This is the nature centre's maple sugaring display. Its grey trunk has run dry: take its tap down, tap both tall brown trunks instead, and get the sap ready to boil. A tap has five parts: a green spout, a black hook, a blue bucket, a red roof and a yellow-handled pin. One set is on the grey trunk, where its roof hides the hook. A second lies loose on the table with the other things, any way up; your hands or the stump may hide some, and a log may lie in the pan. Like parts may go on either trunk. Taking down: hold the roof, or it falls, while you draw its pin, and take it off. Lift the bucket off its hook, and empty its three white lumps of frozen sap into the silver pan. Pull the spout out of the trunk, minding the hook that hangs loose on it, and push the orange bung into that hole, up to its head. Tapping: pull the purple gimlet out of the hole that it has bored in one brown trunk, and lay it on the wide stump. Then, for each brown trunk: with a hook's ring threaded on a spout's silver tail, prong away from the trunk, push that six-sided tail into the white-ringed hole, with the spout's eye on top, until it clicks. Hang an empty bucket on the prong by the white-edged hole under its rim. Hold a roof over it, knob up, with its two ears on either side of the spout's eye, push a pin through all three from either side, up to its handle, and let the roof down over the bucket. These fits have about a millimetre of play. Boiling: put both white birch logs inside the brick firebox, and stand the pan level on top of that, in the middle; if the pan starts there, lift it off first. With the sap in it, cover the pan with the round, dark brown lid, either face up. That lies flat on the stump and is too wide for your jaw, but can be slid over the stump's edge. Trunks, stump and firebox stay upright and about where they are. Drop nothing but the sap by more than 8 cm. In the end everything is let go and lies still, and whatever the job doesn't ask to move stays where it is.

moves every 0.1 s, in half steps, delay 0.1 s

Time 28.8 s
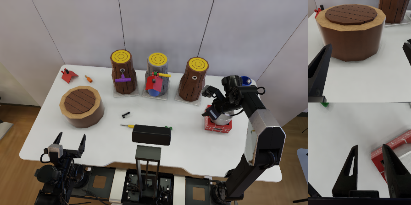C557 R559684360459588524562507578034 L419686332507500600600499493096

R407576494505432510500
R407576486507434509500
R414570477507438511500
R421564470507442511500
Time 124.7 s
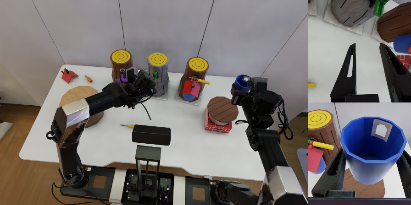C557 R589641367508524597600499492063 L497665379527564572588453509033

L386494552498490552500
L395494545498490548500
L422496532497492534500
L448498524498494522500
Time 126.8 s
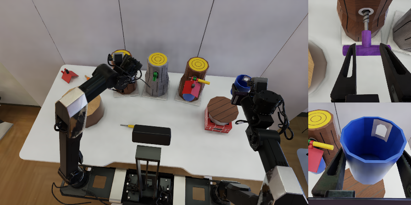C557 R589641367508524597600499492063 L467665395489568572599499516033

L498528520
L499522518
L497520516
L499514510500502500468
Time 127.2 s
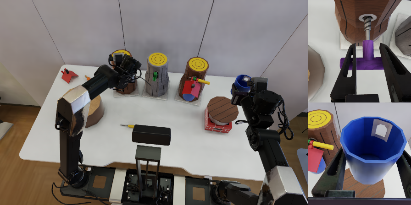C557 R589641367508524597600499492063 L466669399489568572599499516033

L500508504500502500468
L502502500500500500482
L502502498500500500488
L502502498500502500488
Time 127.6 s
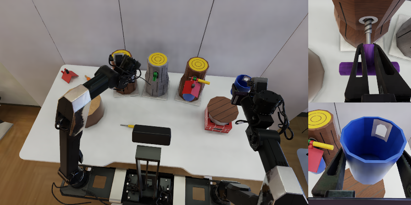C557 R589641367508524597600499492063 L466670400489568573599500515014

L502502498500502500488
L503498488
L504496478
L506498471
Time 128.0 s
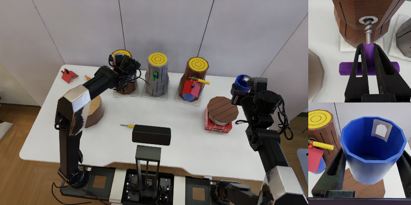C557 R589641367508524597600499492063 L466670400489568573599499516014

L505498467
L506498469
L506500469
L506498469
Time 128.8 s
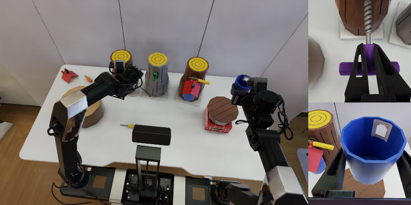C557 R589641367508524597600499492063 L468671390489568572599500515014

L503496484
L505496482
L505496482
L503496486
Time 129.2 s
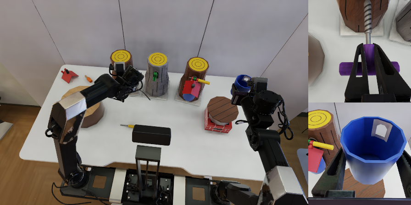C557 R589641367508524597600499492063 L468671388489568572599500515014

L501496492
L500494496
L502496496
L502496498
L502496498
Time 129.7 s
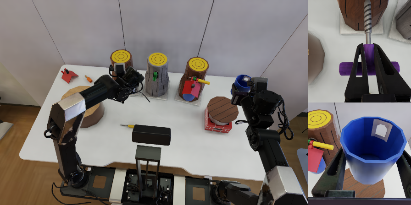C557 R589641367508524597600499492063 L468671387489568572599500515014

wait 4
L482502497502492500490
L464506497504484502490
L431512492506470505490
L407516488507460507490
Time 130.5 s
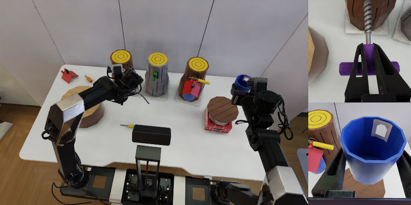C557 R589641367508524597600499492063 L464671385483567573597501523014

L386520481507452507490
L376522478509448509490
L370524477509446511490
L369524475507446509490
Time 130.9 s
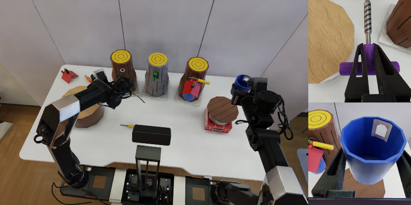C557 R589641367508524597600499492063 L442675382455560567584501555014

L376524476505448510490
L382524478505450510490
L416538485503466508490
L449550492500478506490
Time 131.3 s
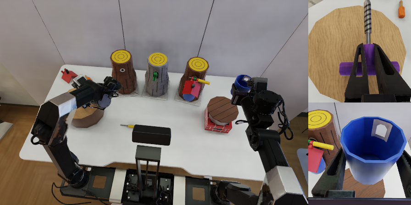C557 R589641367508524597600499492063 L419679378432553551560501580014

L478546498500490502490
L490542499
L496524500
L496512500
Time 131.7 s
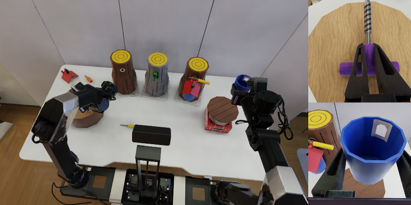C557 R589641367508524597600499492063 L415686377428552547555501583014

L496504502
L496504500
L496504500
L496504500
hold
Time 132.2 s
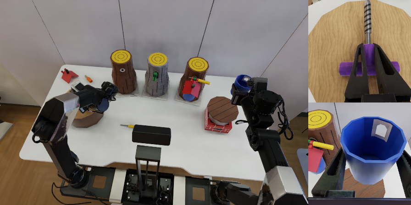C557 R589641367508524597600499492063 L415687377428552547555501583014

hold
hold
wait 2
L500500500500500500514
L500500500500500500514
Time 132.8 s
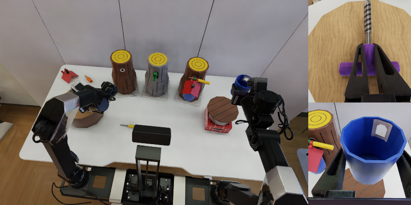C557 R589641367508524597600499492063 L415687377428552546555502584014

L500500500500500500511
hold
hold
hold
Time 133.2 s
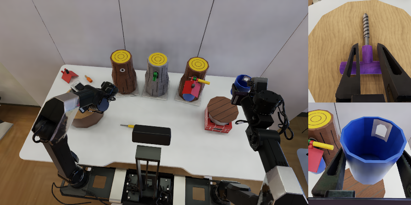C557 R589641367508524597600499492063 L415687377428552546555502584026

hold
L515490493
L529480484
L554464477500506500500
L568456470500508500500
L598460492504526504500
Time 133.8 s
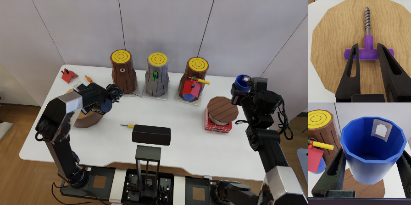C557 R589641367508524597600499492063 L420683372428552545554501584026

L620468514509544507500
L633474525512552505500
L635474525514554503505
L635474525516554501507
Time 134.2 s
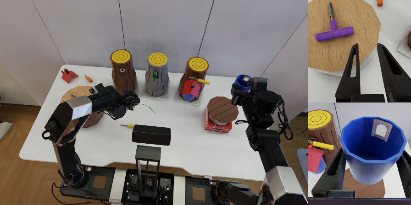C557 R589641367508524597600499492063 L442677375441546567576501565027

L635474525516554501505
L632476523514554501500
L632478521514554501500
L632478521514552499500
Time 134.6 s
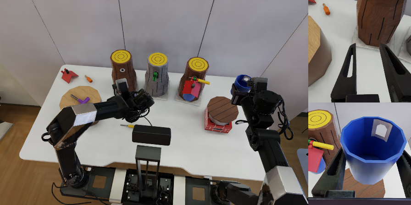C557 R589641367508524597600499492063 L469672382470537588595501532032

L630478521514552499500
L616480519514546501500
L602488516512540501500
L579492510508530501500
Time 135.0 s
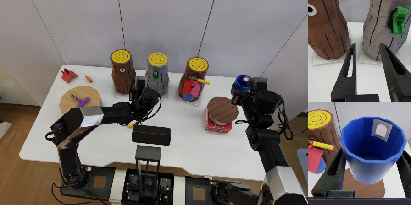C557 R589641367508524597600499492063 L493667386502528596600501497032

L561494507504522502500
L534496503502512500500
L516494499
L506498498
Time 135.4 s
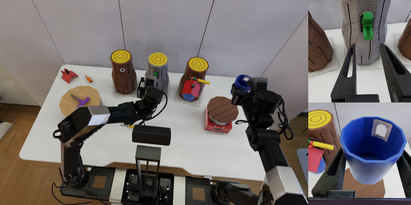C557 R589641367508524597600499492063 L502667388514526596599503485032

L506498496
L506498496
L506498496
L504500498
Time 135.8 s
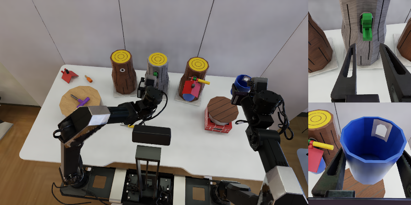C557 R589641367508524597600499492063 L502666388514525596599502485032

hold
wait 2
L501502514
L502504528
L501510540
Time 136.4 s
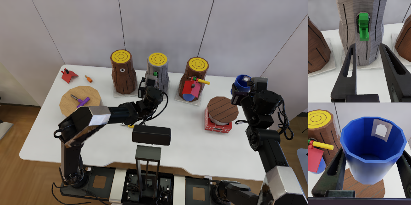C557 R589641367508524597600499492063 L504666389516525595599502483032

L500512548
L499512542
L497510536
L498508530
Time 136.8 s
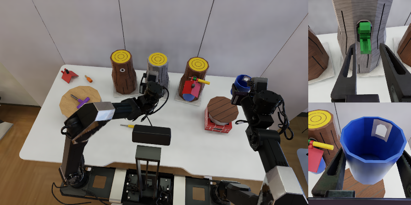C557 R589641367508524597600499492063 L505668396516526595599502483032

L498506528
L497504518500498502468
L495504510500498502468
L495500506500498500482
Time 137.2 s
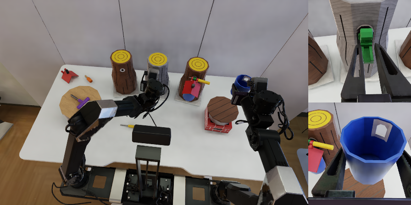C557 R589641367508524597600499492063 L505669399515525596599502484016

L498500504500500500488
L498502502500500500488
L498500502500500500488
L497500492
L494498480
L494494474
L496496470
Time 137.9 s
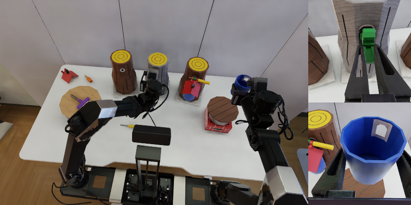C557 R589641367508524597600499492063 L504669399515525596599502484013

L496496470
L496498470
L493498466
L493498466
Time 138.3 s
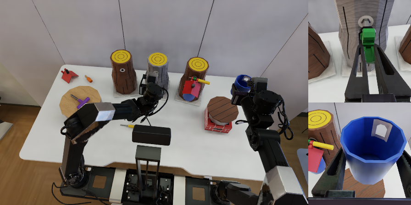C557 R589641367508524597600499492063 L504669394515526596599503484013

L496496474502500500490
L494494480508500497490
L494494480512500497490
L494498478512500499490
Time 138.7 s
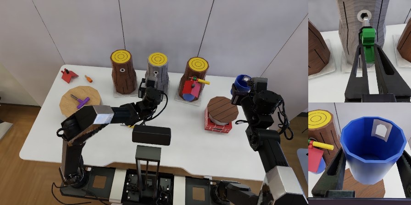C557 R589641367508524597600499492063 L503669390515522596599502484013

L497498482508500499490
L495500484510500497490
L495500484514500497490
L497504482512500499490
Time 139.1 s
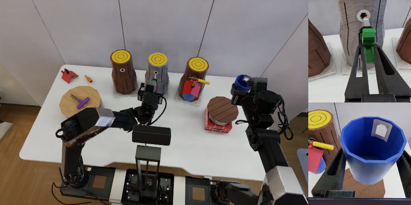C557 R589641367508524597600499492063 L503669387516515598599502483013

L497504488506500500490
L498504494
L498502496
hold
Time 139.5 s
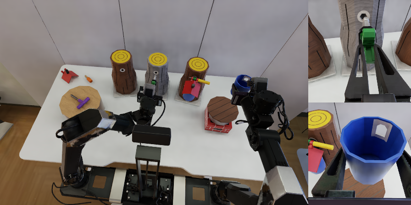C557 R589641367508524597600499492063 L503668386517510598599502483013

hold
hold
hold
hold
hold
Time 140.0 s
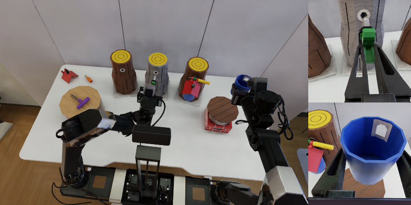C557 R589641367508524597600499492063 L502669385516510598599502483013

hold
L478500500498494500490
L456498500496488498490
L419496497490478497490
L391492497486472495490
L375488496486468495490
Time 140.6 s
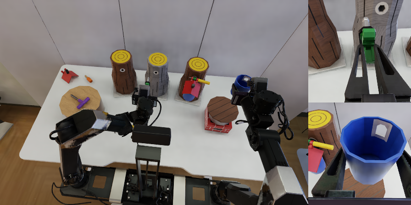C557 R589641367508524597600499492063 L493670384506516599600501493013

L369488495486466495490
L398488508490476497490
L428488526494484497490
L461494537498492496490
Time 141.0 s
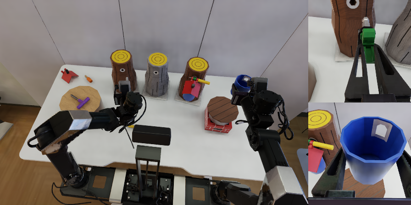C557 R589641367508524597600499492063 L473670384489524596599499511013

L480500544
L492498529
L495500514
L498498506
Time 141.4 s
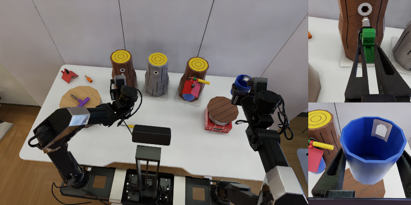C557 R589641367508524597600499492063 L468670390487526596599499514013

L498496504
L498496504
L498496504
hold
hold
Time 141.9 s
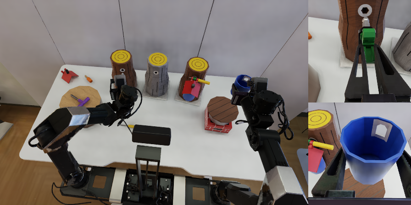C557 R589641367508524597600499492063 L468670390487526596599498514013

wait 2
L499500508
L497500518
L498500520
L499500516
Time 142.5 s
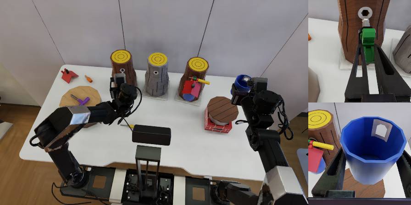C557 R589641367508524597600499492063 L467669392487526596599498514013

L499500512
L499500510
L499500510
L499500512
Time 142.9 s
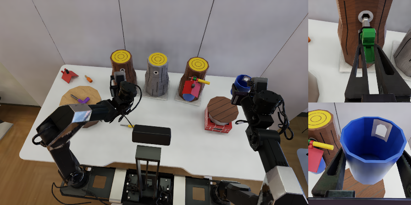C557 R589641367508524597600499492063 L467670395486526596599498515013

L499500512
L497500512
L497502516
L498502520
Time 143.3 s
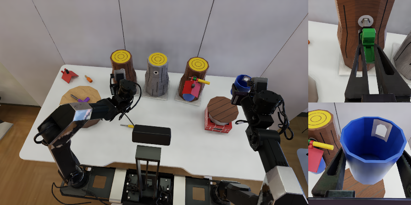C557 R589641367508524597600499492063 L467669397487526596599498514013

L497502514
L499502512
L499502512
L497502512
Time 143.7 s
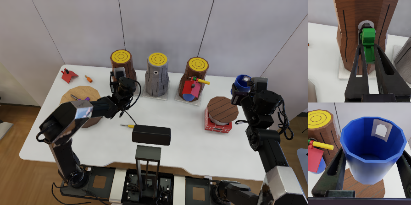C557 R589641367508524597600499492063 L466669400487526596599498514014

L497502514
L497502516
L497502514
L499502508
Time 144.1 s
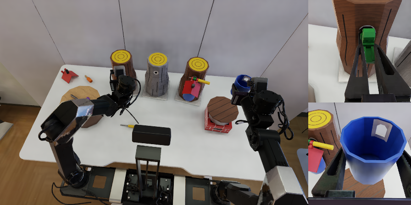C557 R589641367508524597600499492063 L466669402487526596599498514014

L499502508
L499502508
L499502508
L499502508
L499502508
L499502508
L499502508
L499502508
L499502508
L499504508
L499502508
L499502508
L499502508500498500516
L499502508500498500516
L498504506500498500512
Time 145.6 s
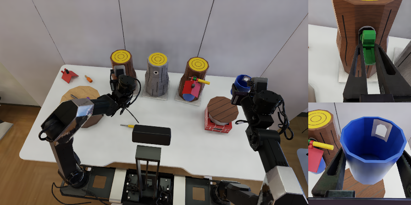C557 R589641367508524597600499492063 L466669402486526596599498514016

hold
hold
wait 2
L502494480
L505490461
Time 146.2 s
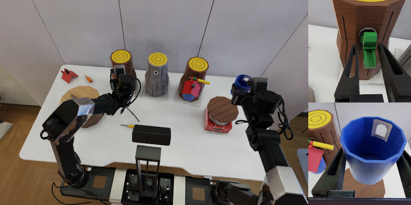C557 R589641367508524597600499492063 L466669403485526595599498516028

L509482441
L510480431
L509482441
L508484453
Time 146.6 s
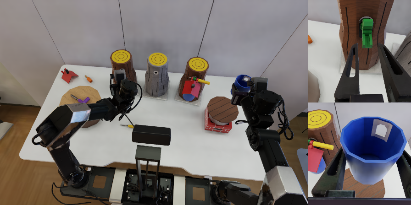C557 R589641367508524597600499492063 L467667395485526595599498516028

L504492474
L503496488
L500502496
hold
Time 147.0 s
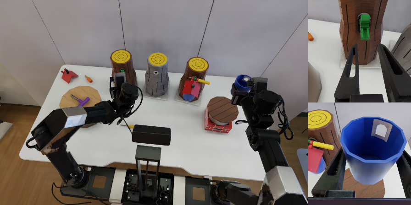C557 R589641367508524597600499492063 L468665389486526596599498515028

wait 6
R482504497500496500490 L483496491498504500500
R464508497500492500490 L465492485496506500500
R429514492500486502490 L435480471494508498500
R405520490500480502490 L415472463492508497500
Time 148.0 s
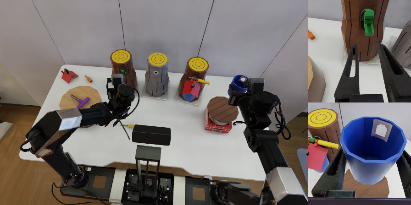C557 R584642367506524597600499495063 L465665386490528595599499511028

R378528486498474500490 L394462453492510495500
R368532487498472500490 L383458445492512495500
R360534487498470500490 L375454442492512495500
R363536489496472498490 L375450440494512495500
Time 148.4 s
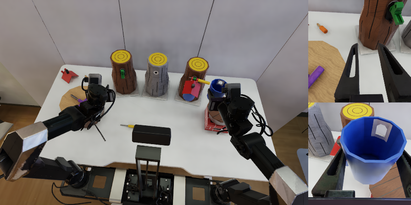C557 R562645364491523597600500509063 L447661377501538593600499500028

R361542495496472498490 L375450440494508495500
R364544501496472498490 L375448442496506494500
R367548513496474498490 L386456451496504494500
R369548521498478498490 L394464461494500497500
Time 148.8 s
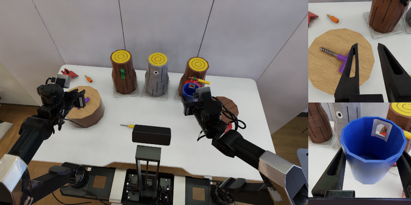C557 R536651363474523594596500527063 L426655366514545588599496486028

R372550529498480498490 L415474473494496498500
R374552532500478498490 L430480484496494498500
R377550538500480500490 L463492493
R377552540500480500490 L478498502498494498500
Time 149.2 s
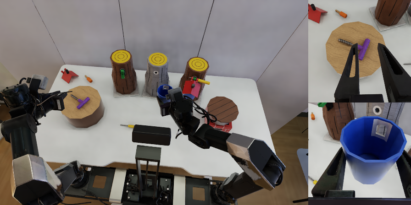C557 R512661369461524589591499541063 L413650360517548586598494483028

R377550542500480500490 L492498503
R379550542500482500490 L494496502
R379550540500482500490 L496496502
R379552540500482498490 L496498502
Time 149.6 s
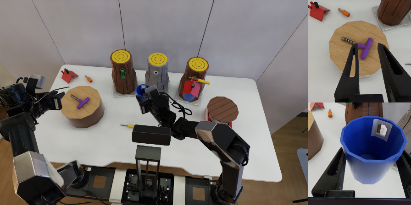C557 R489671377450525583585500552063 L412650360516549586599494485028

R397542539500484500490
R415534537500488500490
R448520546500494500490
R470506555
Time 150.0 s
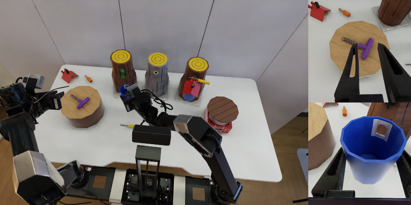C557 R472679383443526578580499560063 L411650360516549586599494485028

R488498555
R494496549
R494498527
R497500510
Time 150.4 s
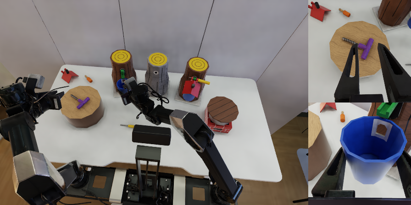C557 R468679393441525577580500561063 L411650360516548586599494485028

hold
hold
hold
hold
hold
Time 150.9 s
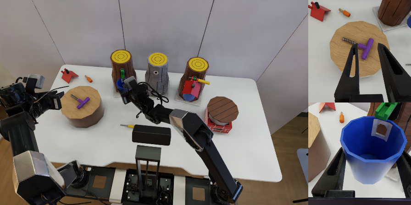C557 R468680393441525577580500561063 L411650360516548586599494485028

hold
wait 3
R499500508
R497502516
R499502518
